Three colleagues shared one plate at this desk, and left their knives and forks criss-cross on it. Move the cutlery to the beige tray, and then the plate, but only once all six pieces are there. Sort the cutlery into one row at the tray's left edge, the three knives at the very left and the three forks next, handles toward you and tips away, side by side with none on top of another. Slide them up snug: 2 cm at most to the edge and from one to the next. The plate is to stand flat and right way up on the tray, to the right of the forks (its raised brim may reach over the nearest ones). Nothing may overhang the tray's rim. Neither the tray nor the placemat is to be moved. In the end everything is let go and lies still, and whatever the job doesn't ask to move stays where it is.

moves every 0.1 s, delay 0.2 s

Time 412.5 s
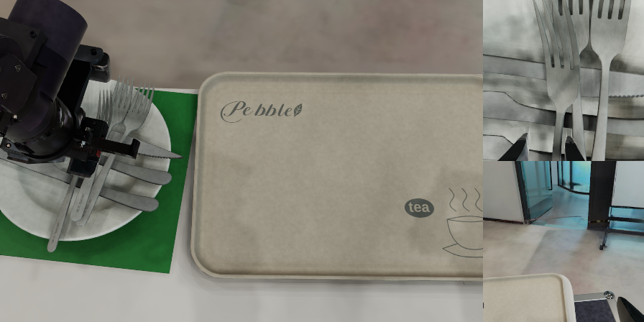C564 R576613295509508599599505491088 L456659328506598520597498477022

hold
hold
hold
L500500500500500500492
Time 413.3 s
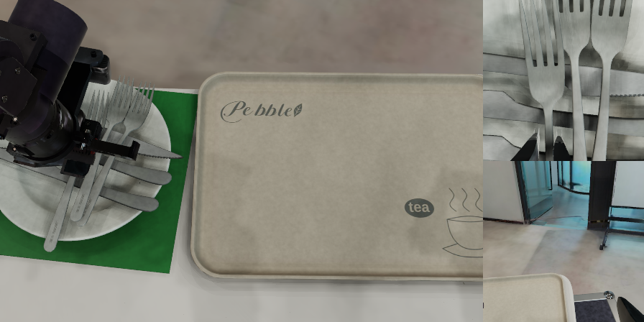C564 R576613295509508599599505491088 L456659327506598520597498477011

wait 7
L500501500
L500502500
L500503500
L500504500
L500504500
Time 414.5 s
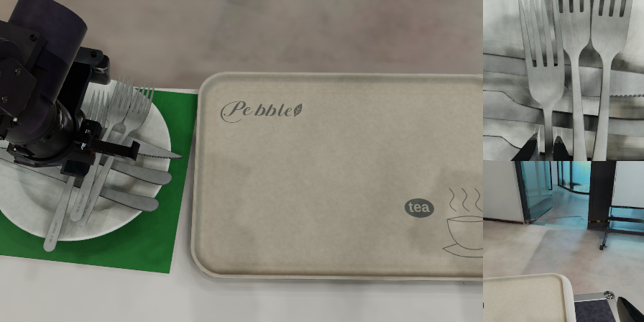C564 R576613295509508599599505491088 L456659327506598520597498477011

L500502500
L500501500499500500489
L500501500499500500489
L500501500500500500493
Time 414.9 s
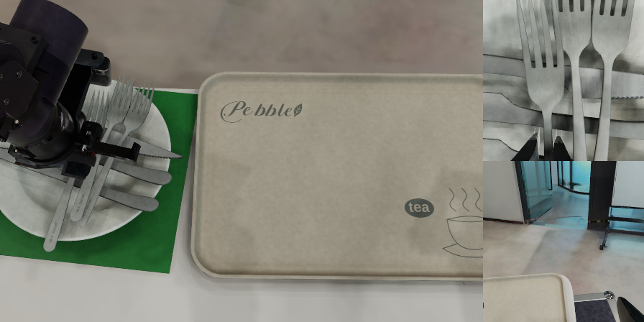C564 R576613295509508599599505491088 L456660327506598520597498477009

L500501499500500500493
L500501499500500501493
hold
hold
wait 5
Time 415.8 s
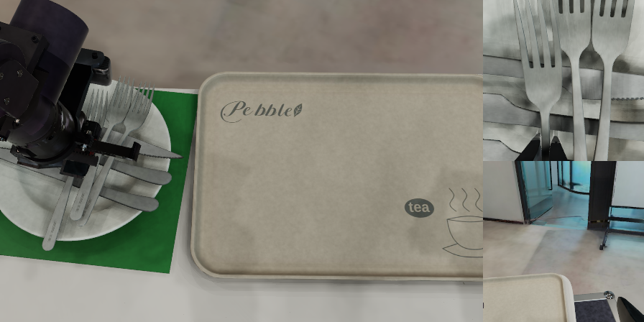C564 R576613295509508599599505491088 L456660328506598520597498477007

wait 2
L499497500
L500494500
L500487499
L500480500
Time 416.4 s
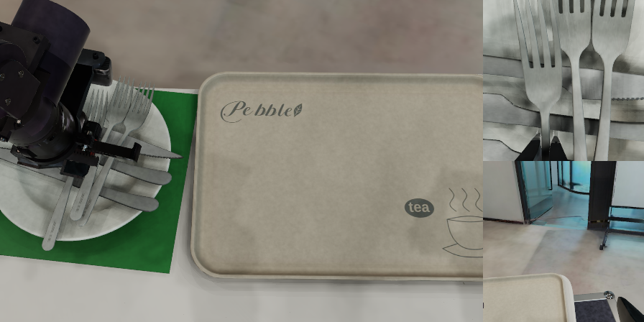C564 R576613295509508599599505491088 L455660327505598520597499477007

L502474503
L503473504
L507477502501499498493
L511481502
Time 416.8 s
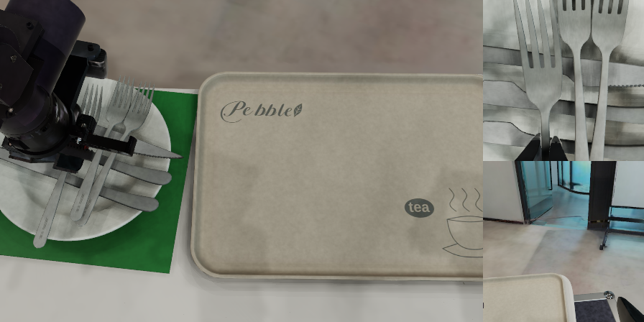C564 R576613295509508599599505491088 L455654327505598519597500477007

L525486502501498497493
L538490502501497496493
L551495502500495495493
L557496501499493494493
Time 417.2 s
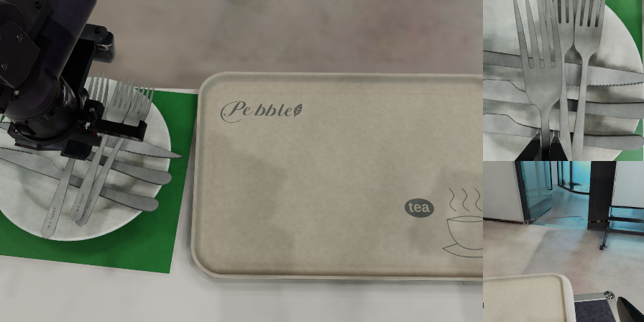C564 R576613295509508599599505491088 L463649327506598520598498479007

L564495501500492494493
L567495501500492494493
L566495501499492494493
L563495501499492494493
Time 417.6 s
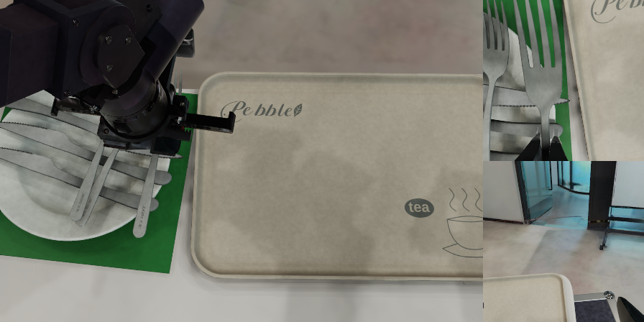C564 R576613295509508599599505491088 L486650328510598519599493486007

L556497501499492495493
L551500500499493495493
L537509500500495496493
L527517500500496497493
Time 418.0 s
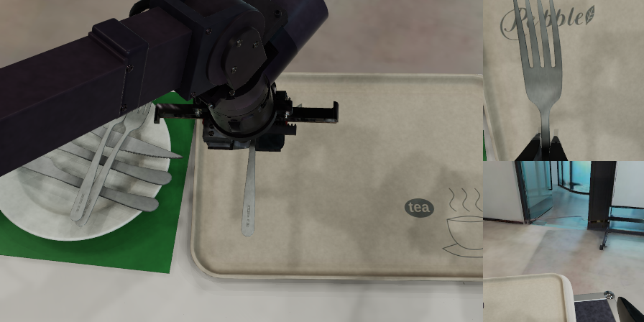C564 R576613295509508599599505491088 L507650329513597519599488493007

L515521503501497498493
L508522504501498498493
L505515504
L504511504
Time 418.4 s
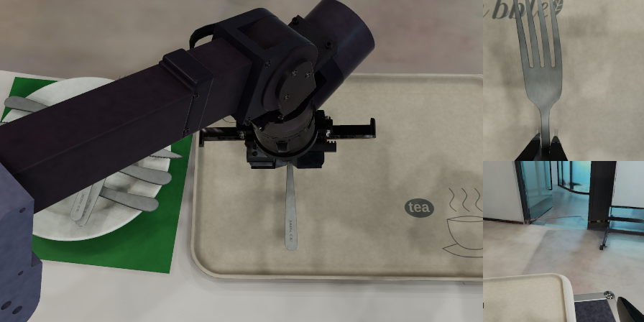C564 R576613295509508599599505491088 L515661328513597519599487497007

L504503504
L504497504
L504495503
L503495503
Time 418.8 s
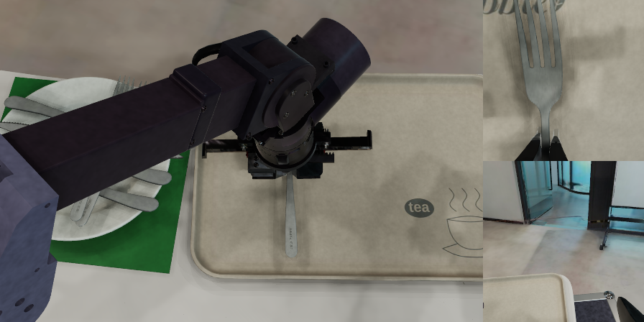C564 R576613295509508599599505491088 L515665328513597519599487497007

L503495503
L503495503
L503495502
L503496502
L502497501
L501498500
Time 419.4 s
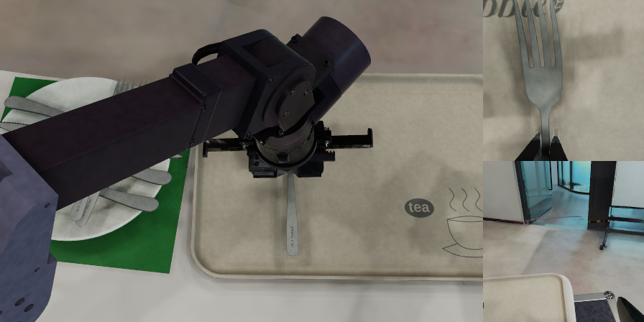C564 R576613295509508599599505491088 L516664329514597520599486497007

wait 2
L500502500
L500506500
L501510500
L500514500
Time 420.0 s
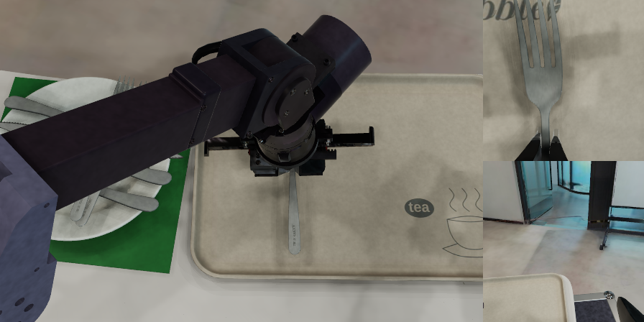C564 R576614295509508599599505491088 L516664329515597520599485497007

L500515499
L499514498
L499509499
L500506499
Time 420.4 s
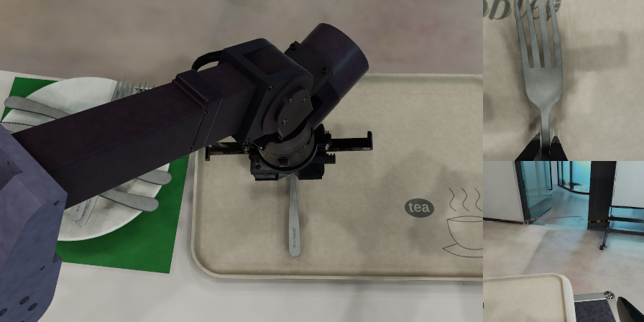C564 R576614295509508599599505491088 L516668329515597520599485497007

L499505499500500501514
L499505499500500501508
L499504499
L499504498
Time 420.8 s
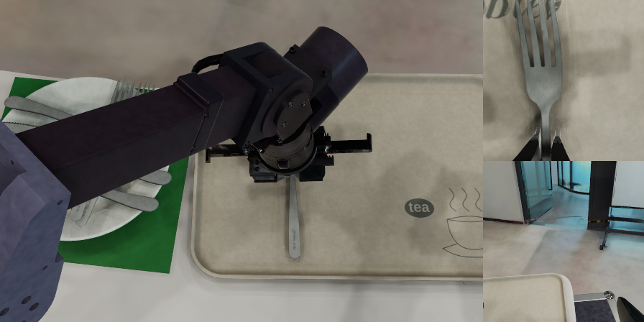C564 R576614295509508599599505491088 L516668329516597521599484497016

L499504499
L499503499
hold
hold
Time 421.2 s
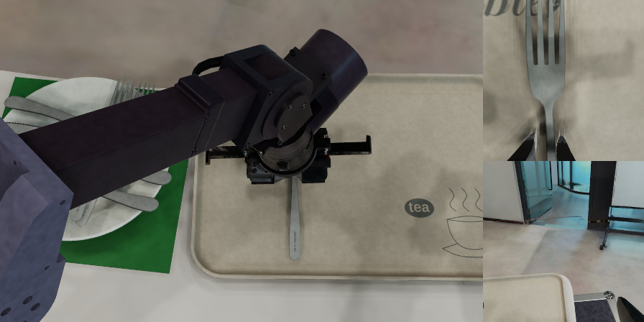C564 R576614295509508599599505491088 L516669329515597520599485498015

hold
hold
L500489500
L500479500
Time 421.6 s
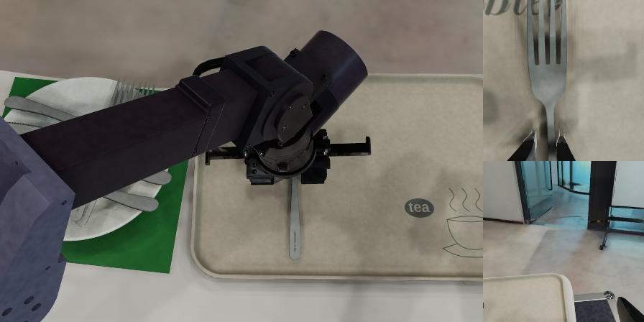C564 R576614295509508599599505491088 L516669329515597520599485497015

L496463500
L492451501
L475456504502502501500
L459467505502504503500
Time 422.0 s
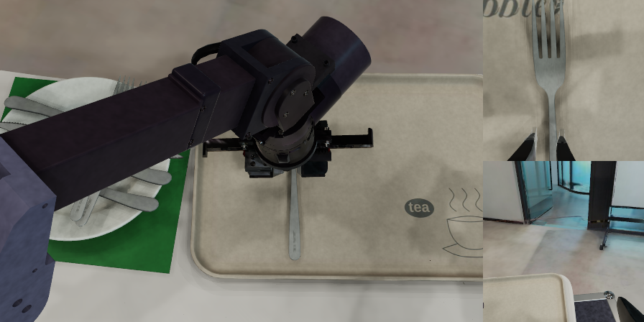C564 R576614295509508599599505491088 L515661329514597520599486497015

L441485508502505505505
L432495510504505505505
L430499511505507505505
L431498513506508504500
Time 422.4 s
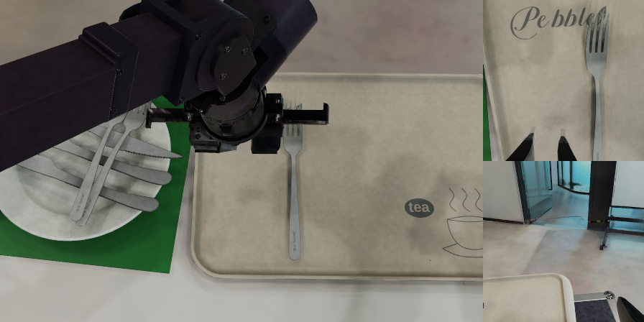C564 R576614295509508599599505491088 L495652329510597521599491493019

L437497513505508504500
L442497511505507504500
L458498508504506502500
L472498506503505501500
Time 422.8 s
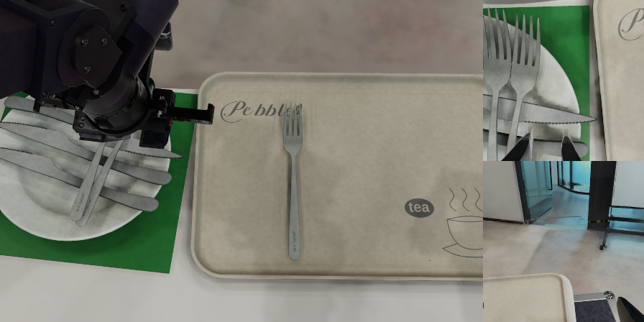C564 R576614295509508599599505491088 L468652333506597525599497486021

L489497503502504500500
L498497501
L502497501
L502498501
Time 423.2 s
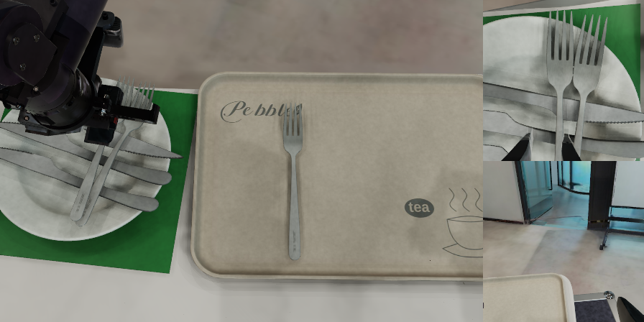C564 R576614295509508599599505491088 L460652334505596527599500483021

L502498500
L502498500
L502498501
hold
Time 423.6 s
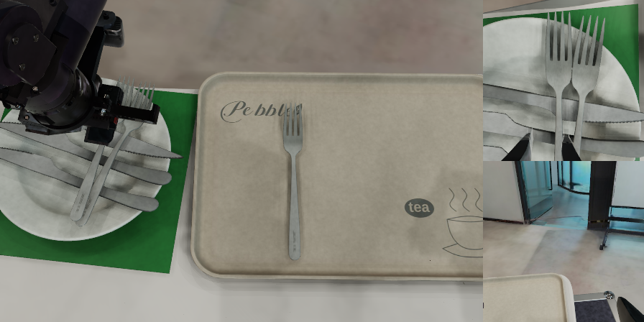C564 R576614295509508599599505491088 L461651334506596527598499482021

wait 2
L500503501
L500507501
L501516501
L501525500
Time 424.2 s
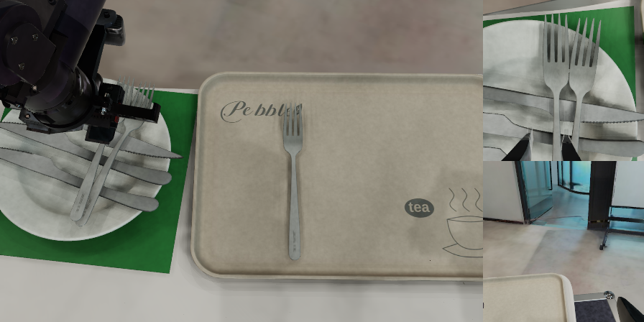C564 R576614295509508599599505491088 L461651335507596528598499482021

L500523500
L500516500
L500509500
L500508499
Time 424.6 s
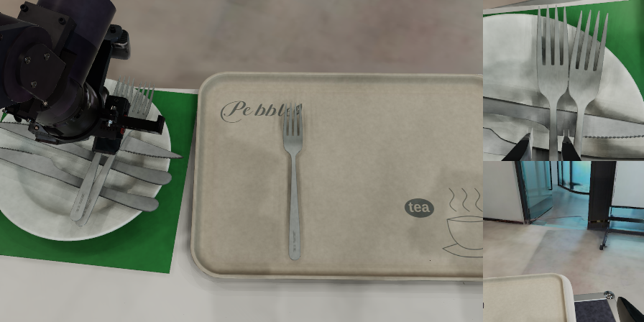C564 R576614295509508599599505491088 L462658335507596528598499482021

L500506499
L499505498
L499504498499500500491
L499504498499500500491
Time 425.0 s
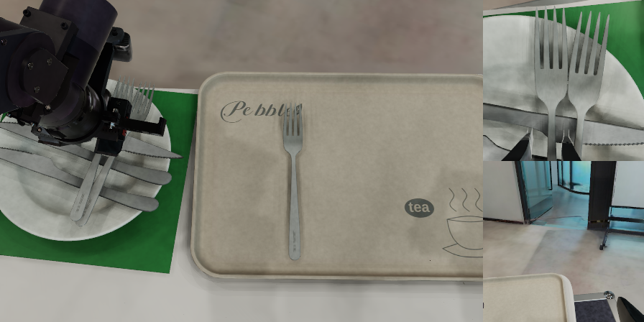C564 R576614295509508599599505491088 L462659335507596528598498482021

L500504498499500501494
L500503499
L499502500
hold
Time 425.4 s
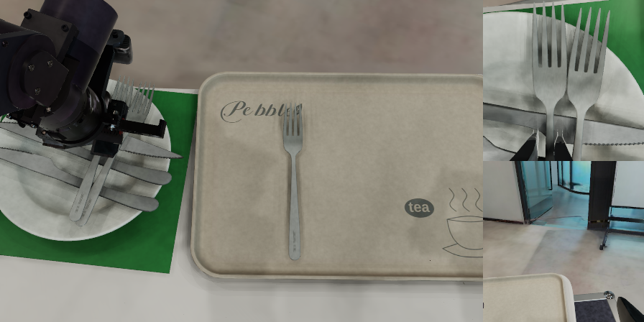C564 R576614295509508599599505491088 L462660335507596527598498481012

hold
hold
hold
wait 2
L500500500500500500488
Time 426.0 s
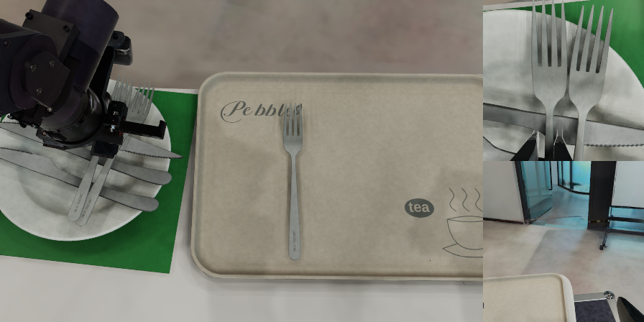C564 R576614295509508599599505491088 L461660335506596527598499482012

L500500500500500500488
L500500500500500500493
L500499500500500500493
L500500500500500500493
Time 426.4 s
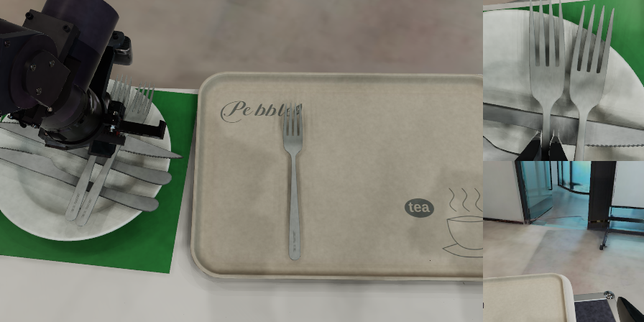C564 R576614295509508599599505491088 L461660335506596527598499482007

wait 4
L500496500
L500493500
L500486500
L500479500
L500475501
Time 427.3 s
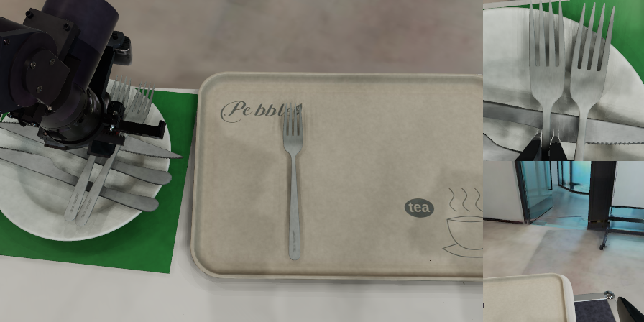C564 R576614295509508599599505491088 L461659334506596526598499482007

L500476500
L505480498500499499493
L511484498
L526490496502498498493
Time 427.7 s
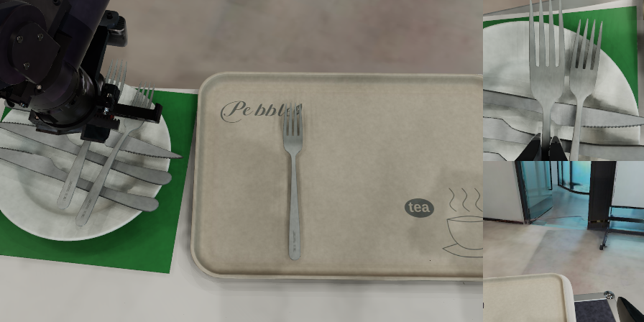C564 R576614295509508599599505491088 L462651335506596527598499482007

L537494495503496498493
L551497494504495497493
L557498495504494497493
L563498494504492496493
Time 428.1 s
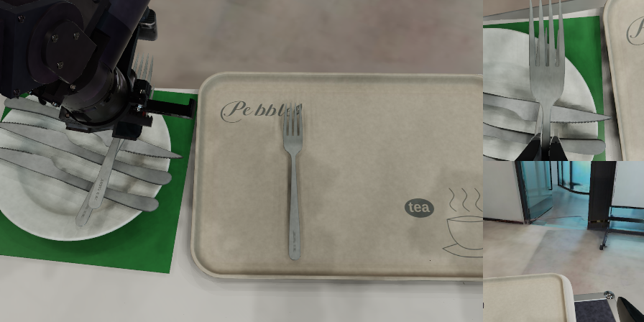C564 R576614295509508599599505491088 L472648333507595529599498484007

L565498493504491496493
L563499493504491497493
L561499493504492497493
L553501494504492498493
